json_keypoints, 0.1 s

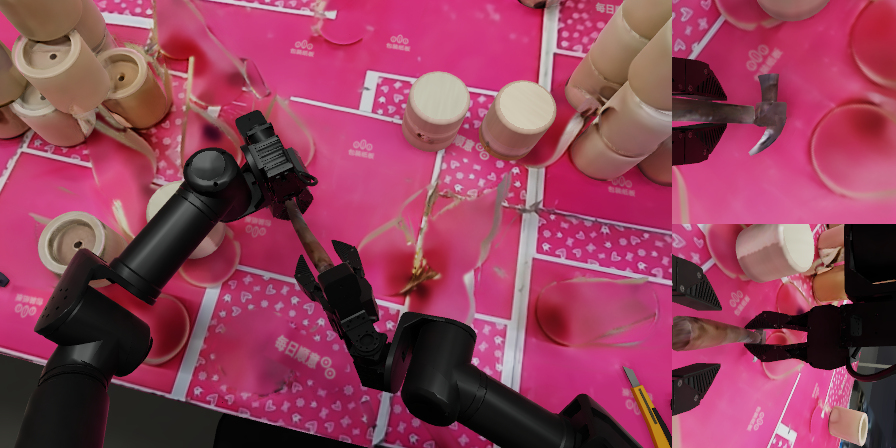R 434 65 151, 67 46 -59, 57 -82 0, 57. L 535 138 88, -7 -4 -100, 57 -82 0, 25. Camera 214 5 1021, 31 5 -95, 14 -99 0
{"right": {"points": [354.2, 10.5, 221.4, 412.5, 97.1, 150.7, 456.3, 33.5, 151.0]}, "left": {"points": [542.8, 142.9, 207.9, 547.5, 119.2, 88.2, 521.8, 156.4, 88.4]}}

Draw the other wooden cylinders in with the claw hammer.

{"right": {"points": [357.3, 13.6, 218.6, 417.9, 97.3, 148.6, 456.7, 41.1, 148.4]}, "left": {"points": [542.7, 143.0, 207.7, 540.2, 129.6, 88.1, 528.9, 146.1, 88.2]}}
